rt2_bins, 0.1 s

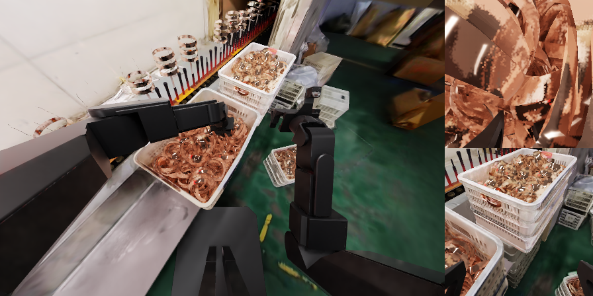R 556 -226 412, 94 1 -35, 1 -100 1, 99. L 582 -22 222, 0 -29 -96, -13 -95 29, 23. Base. Camera 219 23 730, 49 -4 -87, -1 -100 4

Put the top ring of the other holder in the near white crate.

0 128 128 128 128 128 128 2 131 129 148 132 120 127 109 128 128 128
